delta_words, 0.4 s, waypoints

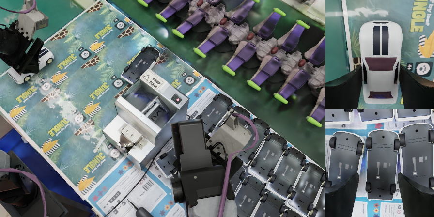R 93 693 148, 33 85 42, 75 3 -66, 61. L -371 729 453, 31 89 32, 74 -2 -67, 52. Camera 758, 0 92 40, 100 0 0

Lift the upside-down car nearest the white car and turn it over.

R left 5 down 24 near 5 tipnear 3 ccw 1 open 1 L right 0 tipaway 0 close 15
